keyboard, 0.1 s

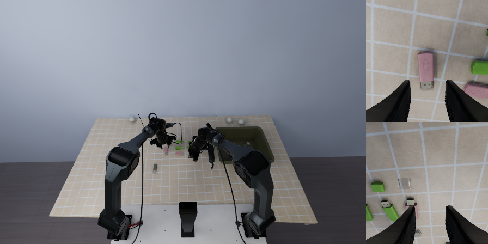R 37 796 400, -31 95 1, -3 0 -100, 33. L -115 809 457, 5 100 0, 98 -5 20, 33. Camera 866, -1 78 62, 100 1 0

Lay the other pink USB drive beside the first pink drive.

L> f2 w1
